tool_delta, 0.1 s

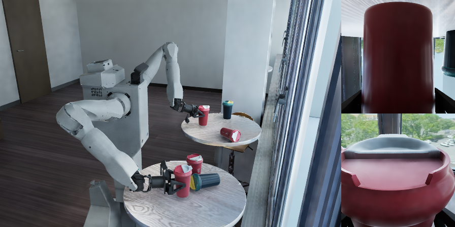R 54 784 1218, 99 3 13, 13 0 -99, 77. L 238 773 2107, 94 34 2, -3 0 100, 74. Base. Head 0 32. Camera 871, 0 34 94, 100 0 0

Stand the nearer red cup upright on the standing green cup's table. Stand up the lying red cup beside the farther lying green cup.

R500500500500500500480 L499500500500500500483 B500500500
